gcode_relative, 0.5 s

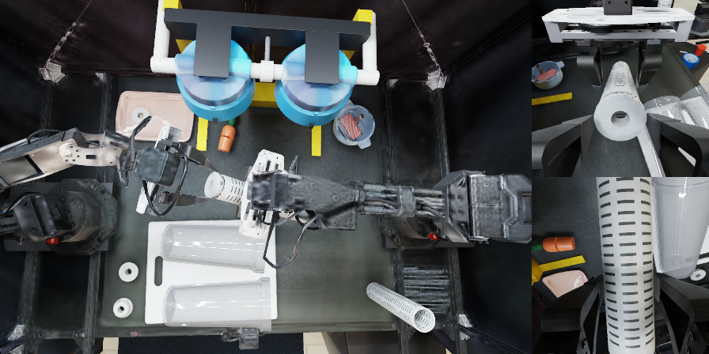R 39 6 262, 5 21 -98, -97 25 0, 48. L 58 80 312, -20 -81 -56, -97 24 -1, 50. Camera -7 0 856, 14 -5 -99, -1 -100 5

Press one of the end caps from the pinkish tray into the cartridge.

T1 G91 G1 X6.3 Y5.1 Z5.4 A1.4 B-1.0 C-0.2 S30.3
T2 G91 G1 X-6.0 Y-7.3 Z-6.6 A1.4 B-0.3 C-0.8 S35.2
